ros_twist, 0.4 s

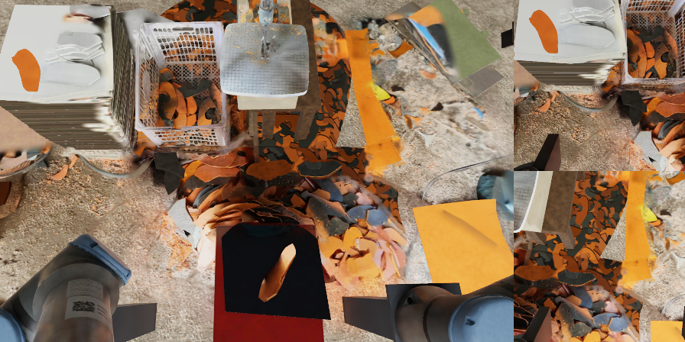R 404 -415 394, 45 5 -89, 13 -99 1, 88. L 372 453 412, 47 2 -88, 3 -100 -1, 88. Camera 74 -9 758, 35 -2 -94, -2 -100 1

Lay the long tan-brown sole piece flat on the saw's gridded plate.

right_twist: {linear: {x: 0.184, y: 0.188, z: -0.161}, angular: {x: 0.02, y: 0.12, z: 0.91}}
right_gripper: {position: 0.088}
left_twist: {linear: {x: 0.000, y: 0.000, z: 0.000}, angular: {x: 0.00, y: 0.00, z: 0.00}}
left_gripper: {position: 0.088}
